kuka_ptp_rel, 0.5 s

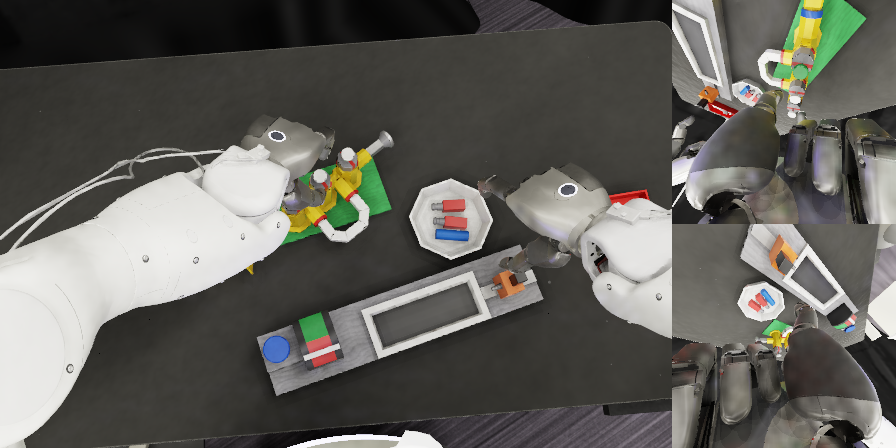R joints 139 -35 -89 113 -64 -30 -6, 419 -230 153, 2 15 -99, -99 -10 -4, 82, tips -60 -51 202, -59 -146 199, -28 -76 99, -8 -78 92, 10 -84 81. L joints 110 -8 -56 82 -47 -15 -16, 523 4 128, 1 -17 -99, 99 -16 4, 42, tips -47 74 201, -45 125 201, -19 77 101, 2 79 94, 19 86 84. Camera 241 7 956, 25 -2 -97, -10 -100 0

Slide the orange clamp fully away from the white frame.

R: PTP_REL {A1 1.93, A2 -9.50, A3 -6.04, A4 2.48, A5 -14.03, A6 0.23, A7 5.24}
R: GRIP(83.9)
L: GRIP(44.4)
